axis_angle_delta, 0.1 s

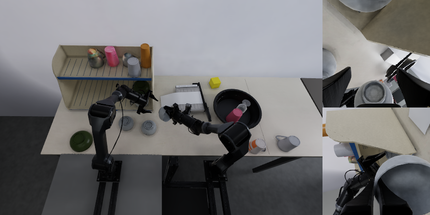R 316 -19 185, 68 70 -19, -22 -6 -97, 6. L 377 66 116, 5 -70 -71, 71 -48 52, 80. Camera -181 33 1017, 52 -2 -86, -1 -100 2

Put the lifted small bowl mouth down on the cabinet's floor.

right position: 0.0 0.0 0.0; gripper: 0.0
left position: -0.3 -0.3 0.5; rotation: -0.80 0.60 0.00 1.6; gripper: 8.1
